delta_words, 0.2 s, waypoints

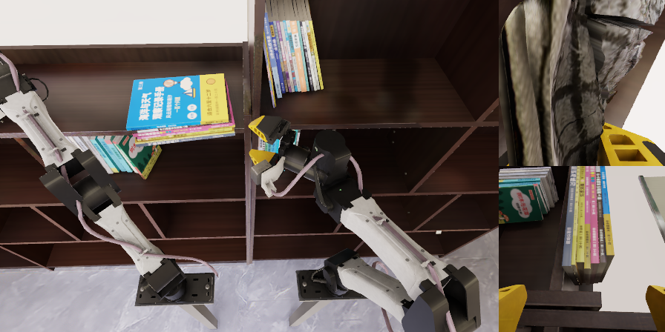R 9 520 425, -86 2 51, -1 -100 2, 94. L -621 510 574, -64 55 55, -53 -82 21, 14. Camera 549, 0 83 56, 100 0 0

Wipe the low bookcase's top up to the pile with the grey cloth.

R right 0 open 1 L left 9 down 11 near 9 tipnear 1 ccw 3 tipright 2 close 3
